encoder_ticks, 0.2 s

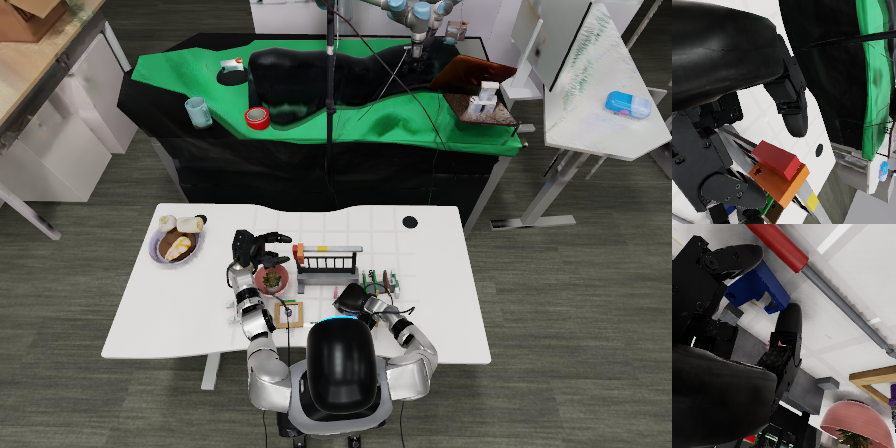R joints -23 -29 40 22 -62 -19 0, 279 -53 11, -1 2 -100, 47 88 1, 46, tips -10 56 129, 0 108 126, -44 50 62. L joints -53 18 30 58 19 15 -46, 410 123 223, -8 -100 1, -99 9 7, 54, tips -17 -54 127, -18 -120 126, -52 -47 58. Camera -146 11 1138, 57 -3 -82, -7 -100 -1
1788,1724,2506,2301,1346,1827,2049,46,-10,56,129,0,108,126,-44,50,62,1444,2256,2385,2708,2266,2218,1524,54,-17,-54,127,-18,-120,126,-52,-47,58

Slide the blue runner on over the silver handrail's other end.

1789,1724,2506,2300,1345,1829,2049,0,-10,55,129,0,108,126,-44,50,62,1444,2256,2385,2708,2266,2218,1524,60,-17,-54,127,-18,-119,126,-52,-47,58
